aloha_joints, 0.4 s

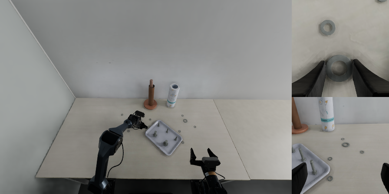R joints 1 0 2 6 19 -2, 180 -292 175, 97 -1 -24, -1 -100 -3, 100. L joints -25 126 -83 -1 34 -1, 437 96 13, 30 -13 -95, -41 -91 0, 36. Camera -61 43 952, 66 0 -75, 0 -100 0
[-0.437, 2.195, -1.451, -0.010, 0.594, -0.024, 0.36, 0.016, -0.007, 0.034, 0.098, 0.325, -0.040, 1.00]

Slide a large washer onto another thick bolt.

[-0.536, 2.103, -1.581, -0.002, 0.826, -0.044, 0.32, 0.016, -0.007, 0.034, 0.098, 0.325, -0.040, 1.00]
